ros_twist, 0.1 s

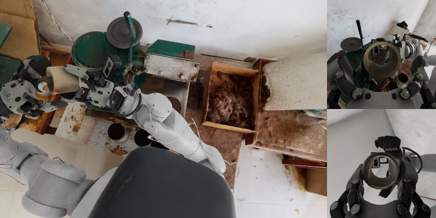R 262 303 571, -6 91 42, -55 32 -77, 70. L 252 309 582, 78 -62 -7, -61 -78 12, 120. Camera 184 12 988, 22 9 -97, 36 -93 0

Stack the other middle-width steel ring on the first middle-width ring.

right_twist: {linear: {x: 0.010, y: -0.001, z: 0.001}, angular: {x: 0.00, y: 0.00, z: 0.00}}
right_gripper: {position: 0.052}
left_twist: {linear: {x: 0.000, y: 0.000, z: 0.000}, angular: {x: 0.00, y: 0.00, z: 0.00}}
left_gripper: {position: 0.120}
